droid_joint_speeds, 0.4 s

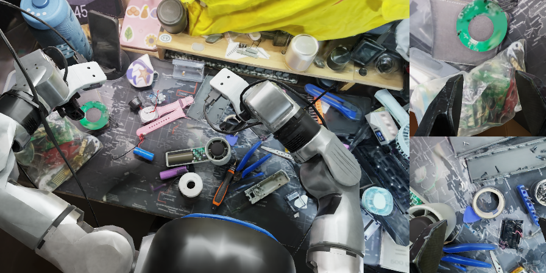R joints -81 -15 53 25 43 82 25, 322 10 92, 13 23 -97, 87 -49 0, 82. L joints -99 89 -109 9 -36 50 -60, 246 355 120, -1 9 -100, -67 -74 -6, 44. Camera 86 26 737, 26 6 -96, 23 -97 0

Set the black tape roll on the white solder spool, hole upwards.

[0.08, 0.05, 0.10, 0.13, -0.04, -0.19, 0.00, 0.27, 0.00, 0.00, 0.00, 0.00, 0.00, 0.00, 0.00, 0.46]
